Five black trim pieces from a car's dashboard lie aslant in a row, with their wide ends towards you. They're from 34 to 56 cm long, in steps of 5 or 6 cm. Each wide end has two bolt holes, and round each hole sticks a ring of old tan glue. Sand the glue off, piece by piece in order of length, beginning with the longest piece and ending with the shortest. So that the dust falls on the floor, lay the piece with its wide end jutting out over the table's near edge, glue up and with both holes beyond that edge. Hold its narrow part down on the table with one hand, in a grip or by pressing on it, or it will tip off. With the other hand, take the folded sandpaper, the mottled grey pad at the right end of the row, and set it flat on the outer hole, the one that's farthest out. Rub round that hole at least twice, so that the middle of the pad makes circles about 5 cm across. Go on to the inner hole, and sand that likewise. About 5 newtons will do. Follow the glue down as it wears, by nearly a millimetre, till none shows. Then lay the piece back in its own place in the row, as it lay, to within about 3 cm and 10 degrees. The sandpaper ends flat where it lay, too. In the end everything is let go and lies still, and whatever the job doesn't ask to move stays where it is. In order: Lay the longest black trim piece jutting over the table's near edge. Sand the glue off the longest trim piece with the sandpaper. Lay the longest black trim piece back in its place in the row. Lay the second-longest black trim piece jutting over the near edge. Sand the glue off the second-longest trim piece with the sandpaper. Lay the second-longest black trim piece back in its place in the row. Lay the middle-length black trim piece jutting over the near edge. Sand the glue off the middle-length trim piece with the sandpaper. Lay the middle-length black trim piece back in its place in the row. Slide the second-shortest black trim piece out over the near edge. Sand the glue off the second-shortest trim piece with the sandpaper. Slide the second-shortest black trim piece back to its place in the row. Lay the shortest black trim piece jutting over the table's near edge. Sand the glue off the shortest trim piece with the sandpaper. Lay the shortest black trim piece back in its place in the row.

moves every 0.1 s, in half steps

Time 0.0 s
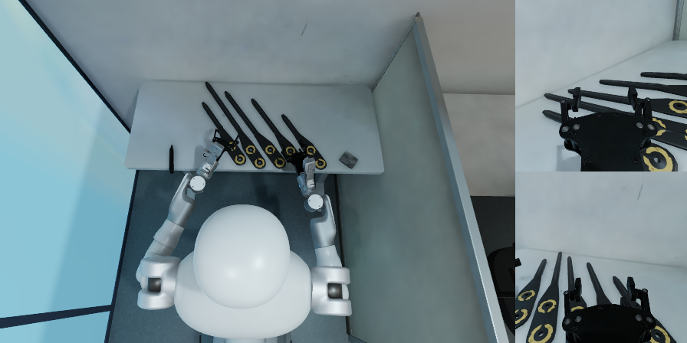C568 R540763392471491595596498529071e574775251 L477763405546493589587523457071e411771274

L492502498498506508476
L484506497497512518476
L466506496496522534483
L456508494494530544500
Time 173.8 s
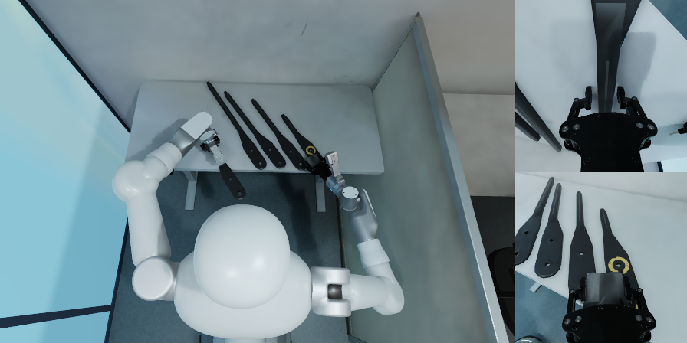C568 R570788386462543582591501542057e609751254 L454798403501598521417513446038e418703325

R642494529502518500490 L524488465543494512500
R644494531502520500490 L532488452545496512500
R642490531502520500490 L532488452545496512500
R625494528502516498490 L524490465532496508500
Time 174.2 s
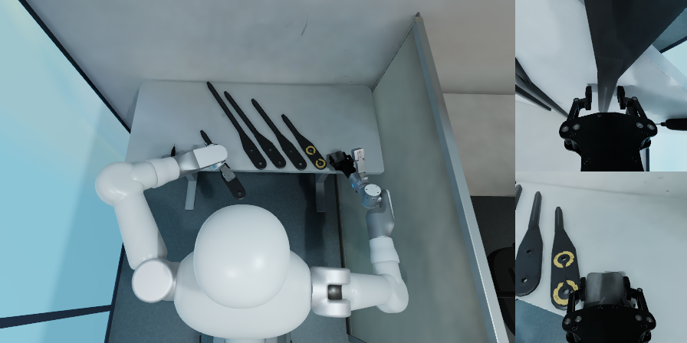C568 R598789391473543586596501529057e611749255 L459797395491586550418522447038e411697322

R609498525502514498490 L519492475520498505500
R567520517502508500490 L510496492512500501473
R531538511 L508500500504502500473e494514498
R504542504 L500498506502500500482e490516498
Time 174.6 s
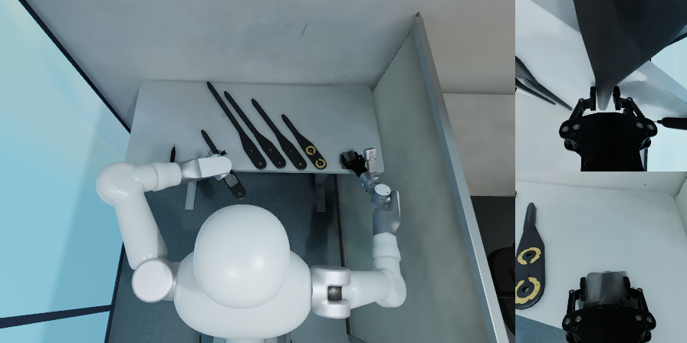C568 R610794393478543588597500525057e610749259 L461797392489583555418524449025e411698322

R500530504 L500496506502498498487
R496514504502500500514 L500496504500498498487
R494506502500500500515 L498496504500498500487
R496502500500500500511 L498496504
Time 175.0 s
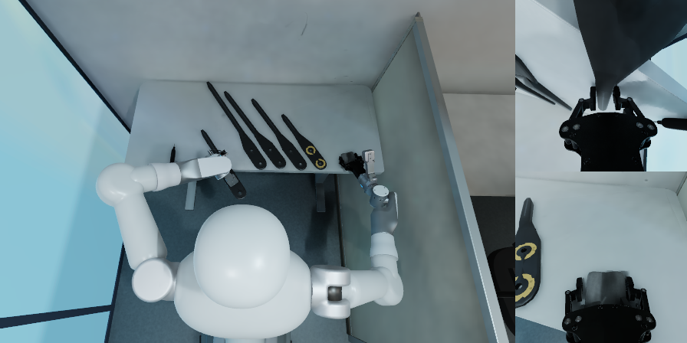C568 R610797394478543588597500525069e609750260 L461797392489583555418524448025e410699322

L500496504
L500496504
L500496504
L500496502
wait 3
R500480500 L500490510
R500460500 L501484516
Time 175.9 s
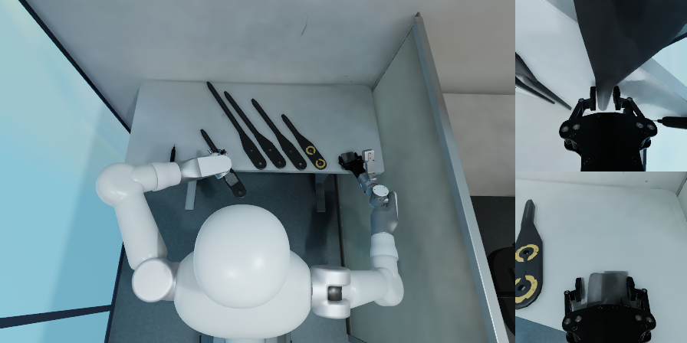C568 R610795394478542588597500524070e610750259 L461796393489583555418524448025e411699323

R502450502 L500488550
R502450500 L500496578
R502470500 L499500596
R504490500 L499502598
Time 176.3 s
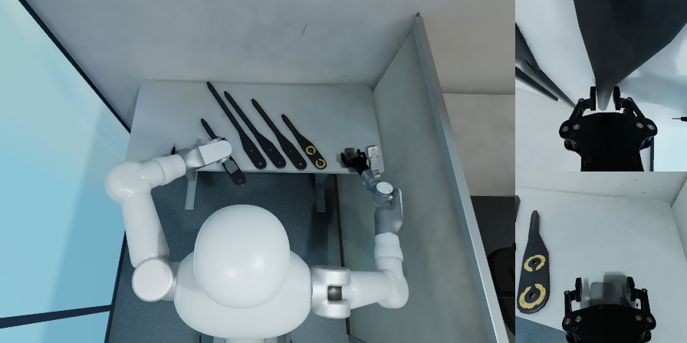C568 R610787394478542588597500525070e612747258 L460794409489583555418524448025e417701325

L499502600
L499502600
L500504588
L502504580
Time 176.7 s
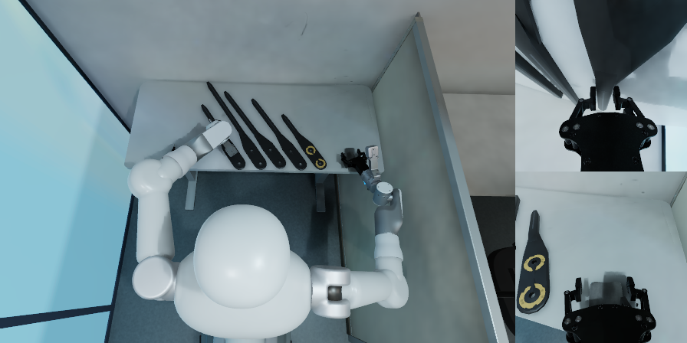C568 R610788394478542588597500524070e612747258 L460794428489583555418524448025e429708328

L504512546
L505520518
L502516502500500500516
L500506500500500500516
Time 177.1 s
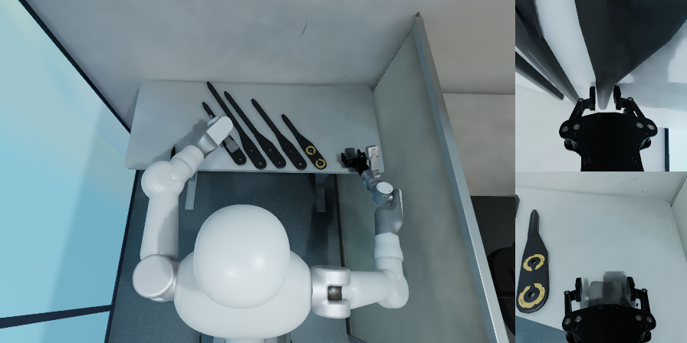C568 R610788394478542588597500524070e612747258 L460796432489582555418524447031e436713328

L500500500500500500513
hold
hold
hold
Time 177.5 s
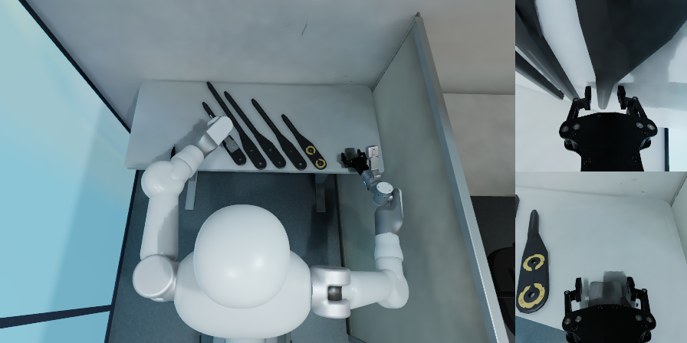C568 R610788394478542588597500524070e612747258 L460796432489582556418524447039e436712328

R480500507498498500473 L500480500
R463500516498494500473 L500458500
R427500533498490498481 L485446489496500498507
R402502545498486498495 L473450475490500498507
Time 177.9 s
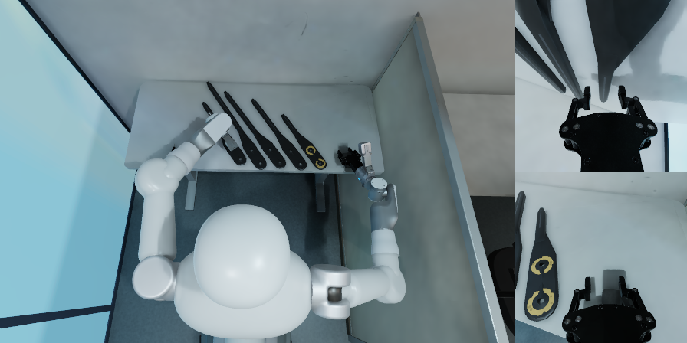C568 R600789398474545586596500529043e610749263 L459789430489584553418523447043e431707328

R380500554498482500500 L441462447478502497505
R377498556496482500500 L422472422468504498500
R373498556496480498500 L398474409464504498500
R375498558498480498500 L397474403462504496500
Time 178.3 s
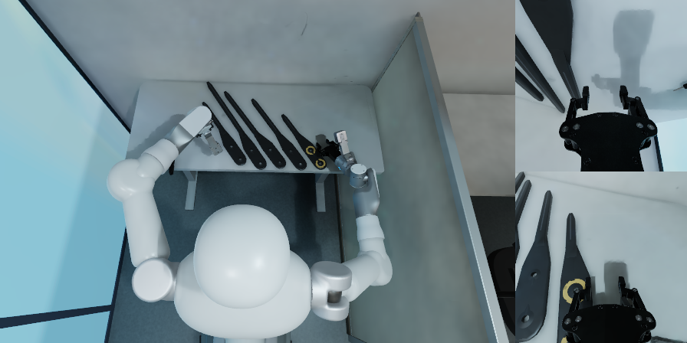C568 R576790408464548580591499541042e602752276 L444784413492594532417511446046e416698324

R380498556498482500500 L397474405462502496500
R386498551496484500500 L404476408464504496500
R416498538496488498500 L429482431474502495500
R441498527498490498500 L448488452482500497500
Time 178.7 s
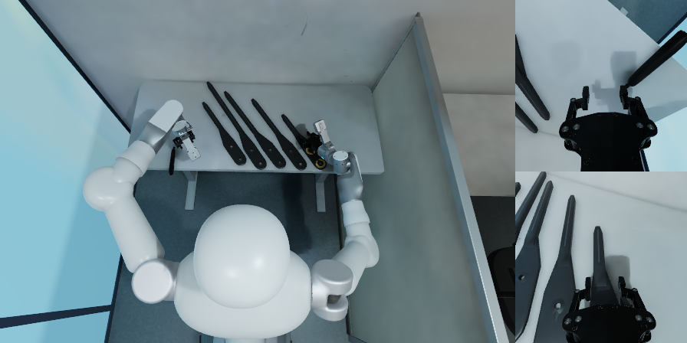C568 R557790417457550575586500550042e594752288 L427780397495599510416502446046e404694318

R473500513 L475496477490502500500
R488498505 L490500494
hold
hold
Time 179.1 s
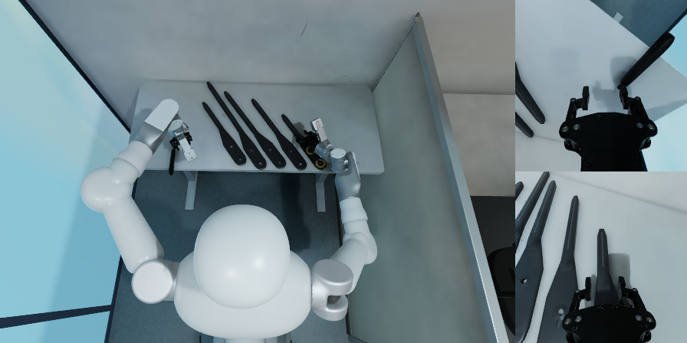C568 R555790418456551574586500552042e592752291 L425779395495600507415500447046e403694318

L498502498
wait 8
R489508517
R479516531
R472524541
R474528545500502500500
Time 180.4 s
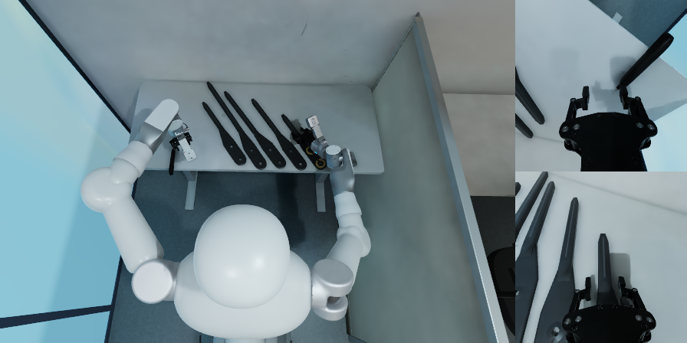C568 R551793425455550574586500552042e587751296 L425779395495600507415500447046e403694318

R480530533
R489530521
R500522508498502500469
R500510502498500500469
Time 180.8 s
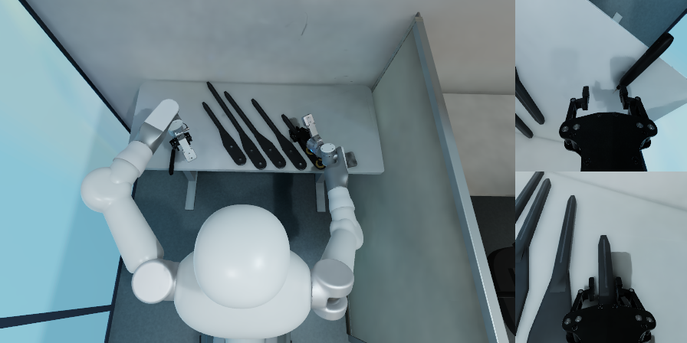C568 R548797428456550574586500551033e582750301 L425779395495600507415500447046e403694318

R502504500500500500479
R502502500500500500488
R502502500500500500488
R502502500500500500488
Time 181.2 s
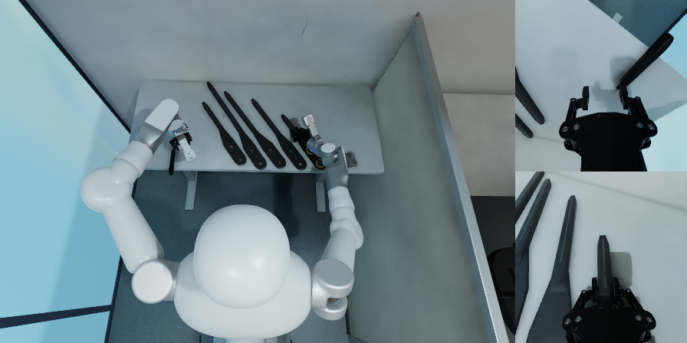C568 R548797428455550574586500551024e582750301 L425779395495600507415500447046e403694318

hold
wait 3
R502480500
R502458500
R486444497
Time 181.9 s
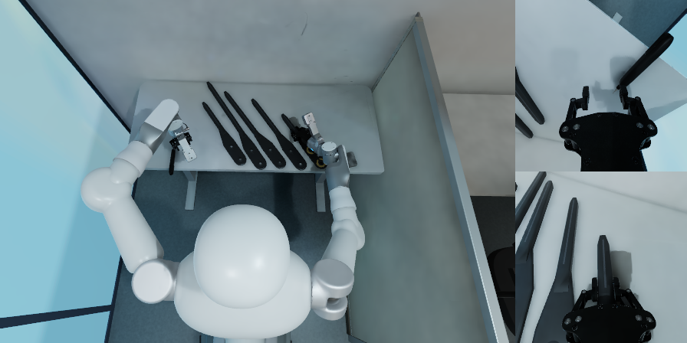C568 R548793428455551574586501552024e583750300 L425779395495600507415500447046e403694318

R472444495
R429466479
R400484469
R368496456
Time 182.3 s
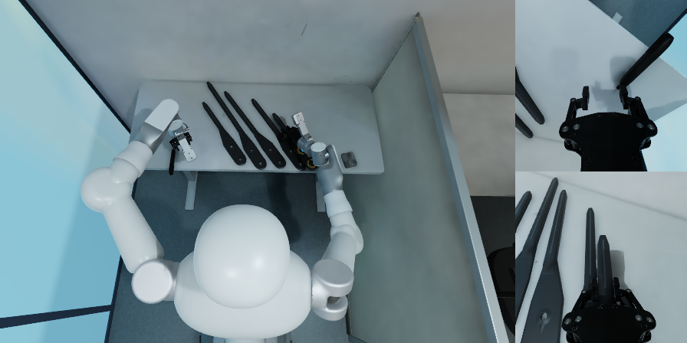C568 R536789424456551574586500551024e582753297 L425779395495600507415500447046e403694318

R360494455
R356494455
R356494453
R356494453500496502490
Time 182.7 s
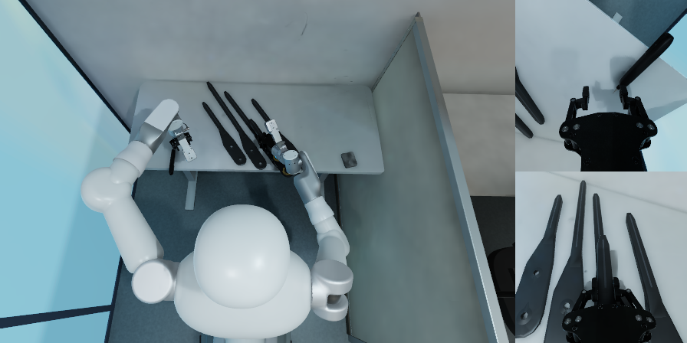C568 R505789414456551574586500551024e570761295 L425779395495600507415500447046e403694318

R358494453
R360494455
R358494453
R360494455502498500490
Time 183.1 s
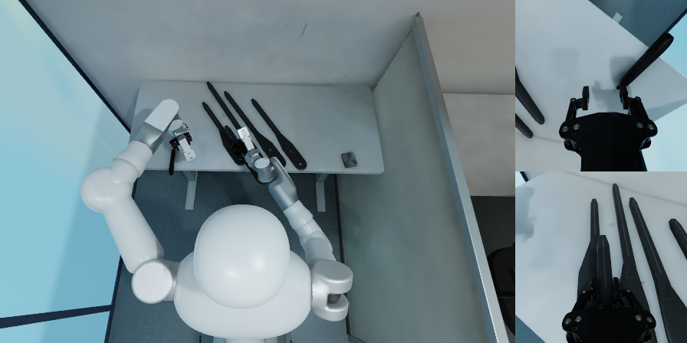C568 R477788405455550574585500552024e555764294 L425779395495600507415500447046e403694318

R362496454
R384504461
R406506468e456488508
R451530484500498500490e489488513
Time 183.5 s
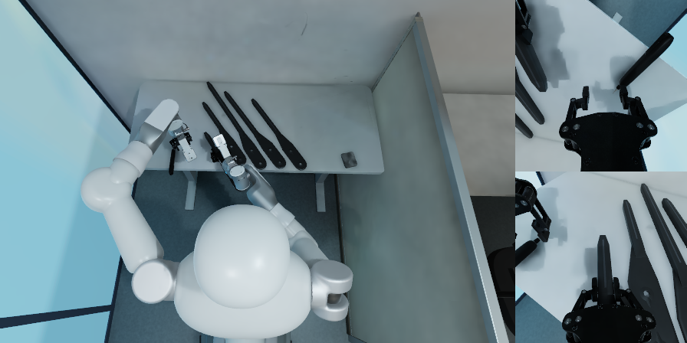C568 R456790398454550573585501553024e542764293 L425779395495600507415500447046e403694318

R480544497
R498542502
R500530500
R498510500e508494510
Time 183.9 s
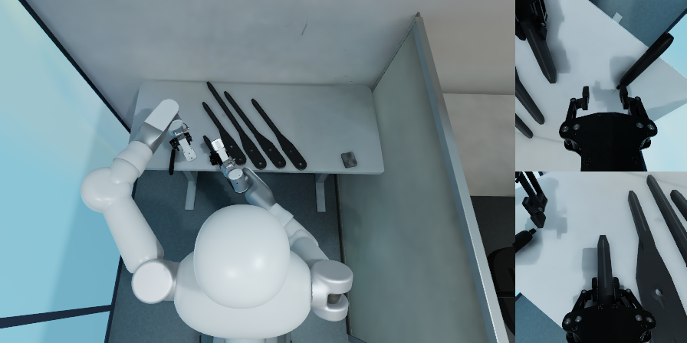C568 R454797397454550573584500554024e542763294 L425779395495600507415500447046e403694318

Re508494510
R504500502
R504500502
R504500504
R504500504
R504500502
hold
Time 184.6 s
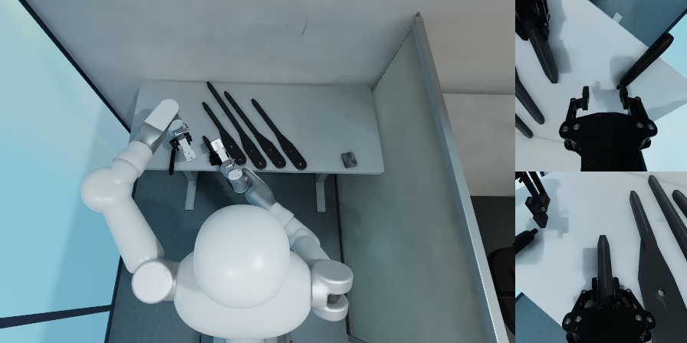C568 R454798397454550573584500554024e543763295 L425779395495600507415500447046e403694318

hold
hold
hold
R500498500500500500519
R500498500500500500519
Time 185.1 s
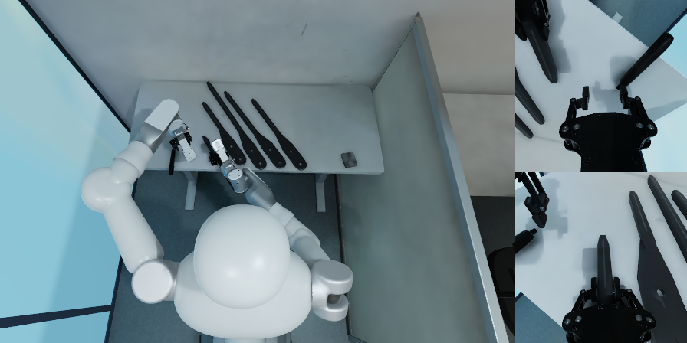C568 R454797398454550573584500554032e543763295 L425779395495600507415500447046e403694318

R500496500500500500515
Le508482500
R500478500e517488519 Le510480500
R500458500e519484525 L496494502
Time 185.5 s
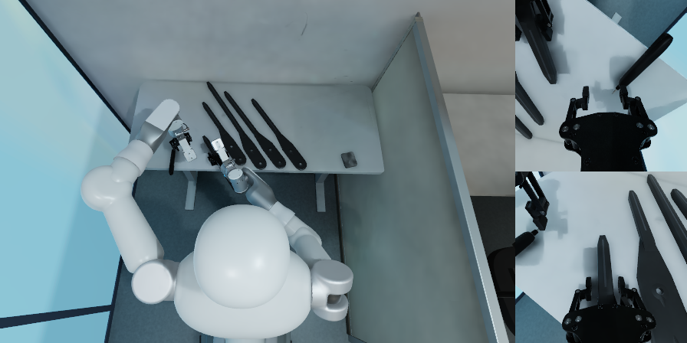C568 R455795397454551573585500553041e545762296 L425779395495600507415499447046e404692318

R514444501502500500529
R528450497502502502529
R574472493502504502520
R603492485500506502505e591516478
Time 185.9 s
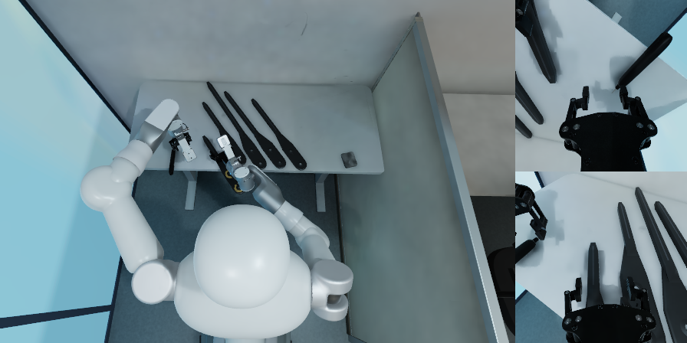C568 R465787396455550574586500552070e554763295 L424779395495600507415499447046e404692318

R629504484500508500500e607514467 L516504509502500498500
R631500482502506500500 L527510517502500496500
R635502482500506500500 L552522532504498494500
R635502480500506500500 L570532543506498492500
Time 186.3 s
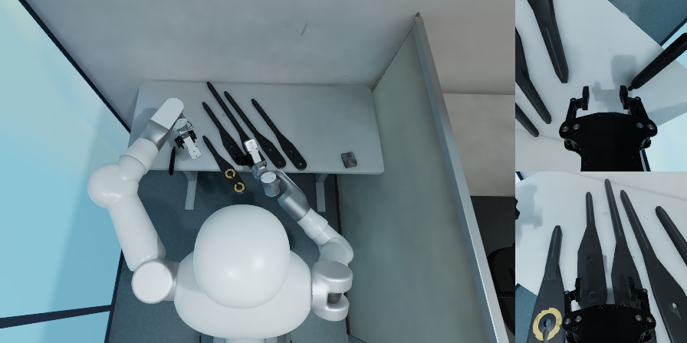C568 R492788393460549577588499547070e575764287 L432782400498600510416504446046e409694321

R633500480502508502500 L582536546506498490500
R633500480502508502500 L580536548504498492500
R633502480500506502500 L562528535504500494500
R635502482500506500500 L545522522
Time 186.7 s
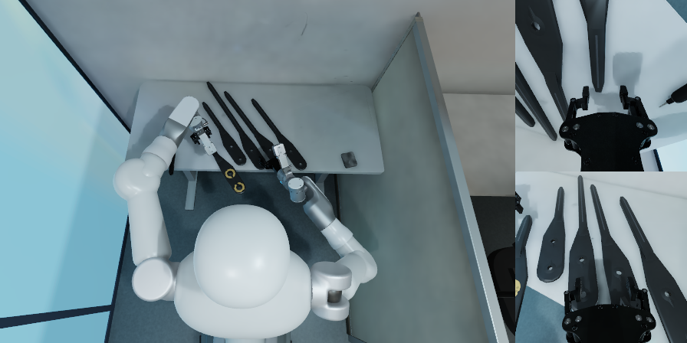C568 R517788390463548579591500543070e592761277 L445787408503599512416510446046e421701326

R635502482500508500500e567472433 L517510511
R633502482500508502500e561468433 L508506504
R635502482500508502500
R637502481500508500500
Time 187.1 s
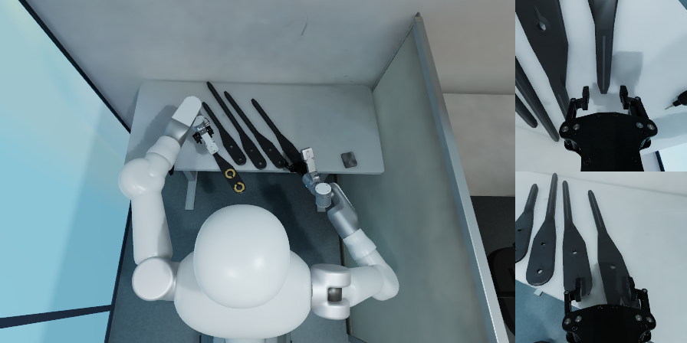C568 R548788386468547582593500537070e607752263 L447788409504599513416510446046e424703327

R637502481502508500500
R637506479500508500500
R639508479500508500500
R639504481500508500500
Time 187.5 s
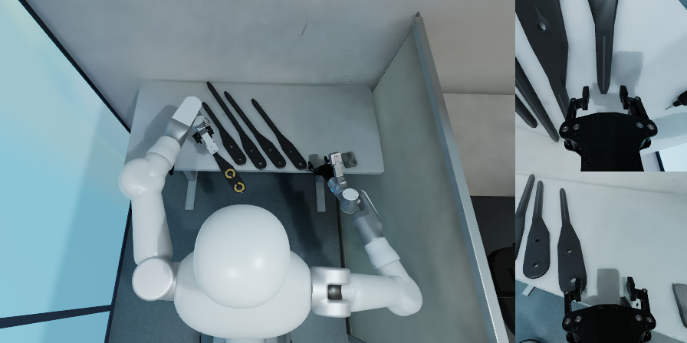C568 R575787383472546584595500532070e616740253 L447788409504599513416510446046e424703327

R641506481498508498500
R639506481500508498500e519456471
R633506482500508500500e513466477
R629508482500508502500
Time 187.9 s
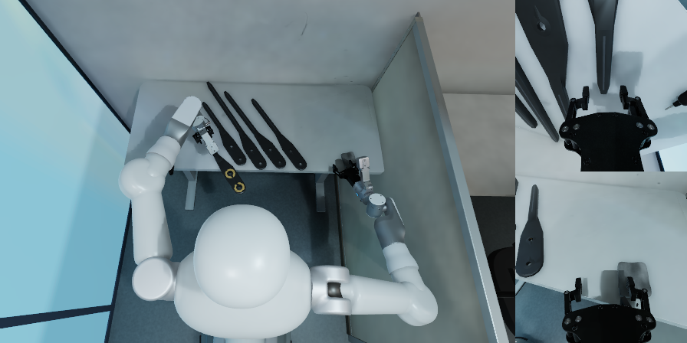C568 R602788380476545586596500527070e620732248 L447788409504599513416510446046e424703327

R598504487
R568504491500504500500
R532500494
R512500497
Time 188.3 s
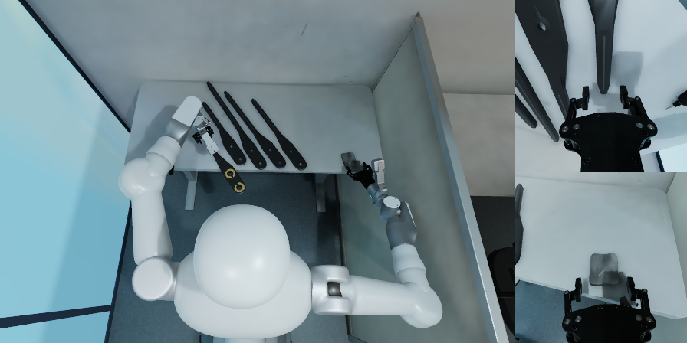C568 R614788378478545587597500524070e621729247 L447788409504599513416510446046e424703327

hold
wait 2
R493504516500502500500 L504512498500500498492
R492510534502504500500 L508526498500500498492
R487516557504506502500 L508536496500500500494
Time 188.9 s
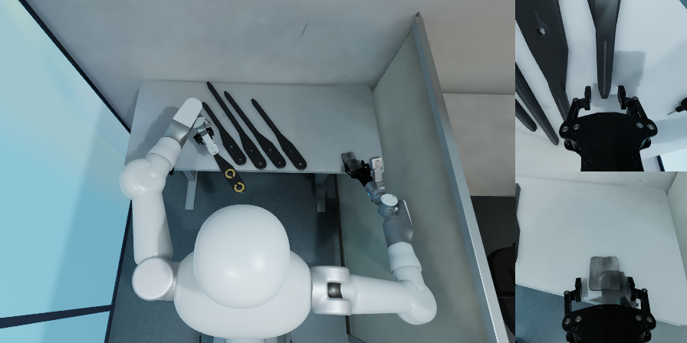C568 R613790382480545587597499523070e619734250 L448791409505599513416511446039e424704327

R485518569506508504500 L508538498
R487518559506506504500 L506534498
R492522540 L502530500
R495524524 L498516502500500500473
